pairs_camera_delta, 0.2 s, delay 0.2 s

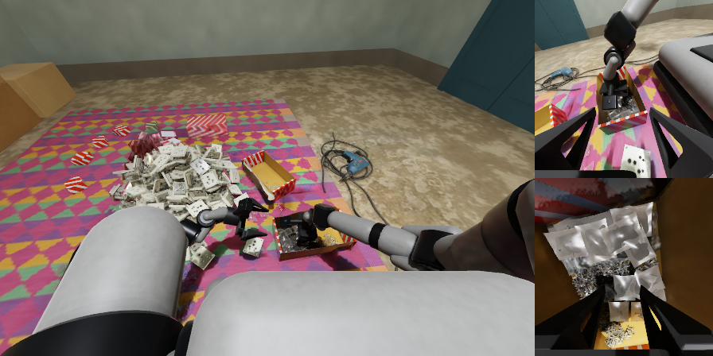R 145 243 792, -13 69 71, 4 -71 70, 52. L -9 150 636, 95 23 23, -6 82 -57, 82. Base. Camera 765, -1 -70 -72

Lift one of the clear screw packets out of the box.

R: position x=+1 y=+1 z=+3 grip=-1 | L: position x=+0 y=+0 z=+0 rotation rx=+0.0 ry=+0.0 rz=+0.0 grip=-1 | base forward=+0 left=+0 turn_left=+0.0
